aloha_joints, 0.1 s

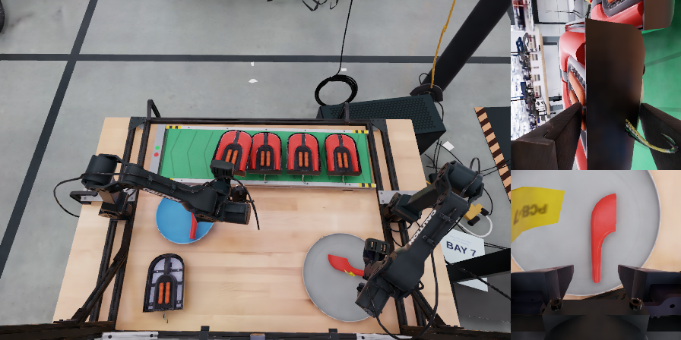R joints 54 92 62 -67 0 -112, -198 -315 87, 11 -3 -99, 96 -24 11, 60. L joints -8 107 70 -44 -65 9, 101 94 144, 89 -19 -42, -42 7 -91, 40. Camera -299 3 1034, 41 1 -91, 1 -100 0
[-0.142, 1.866, 1.220, -0.767, -1.136, 0.155, 0.51, 0.947, 1.604, 1.084, -1.165, 0.000, -1.954, 0.75]

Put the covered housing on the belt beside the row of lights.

[-0.114, 1.899, 1.259, -0.838, -1.148, 0.086, 0.00, 0.948, 1.604, 1.084, -1.165, 0.000, -1.954, 0.75]
